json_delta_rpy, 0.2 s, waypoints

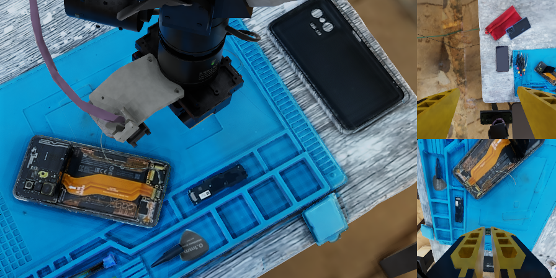R 276 -65 79, -4 14 -99, 99 16 -2, 9. L 275 443 307, 46 -1 -89, -2 -100 0, 94. Camera 56 30 667, 28 -16 -95, -50 -87 0

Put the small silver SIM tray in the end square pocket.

{"right": {"position": {"x": -29.7, "y": -17.7, "z": -1.6}, "rotation": {"roll": 0.3, "pitch": -0.7, "yaw": -3.0}, "grip": 0.04}, "left": {"position": {"x": -0.1, "y": 0.1, "z": 0.0}}}
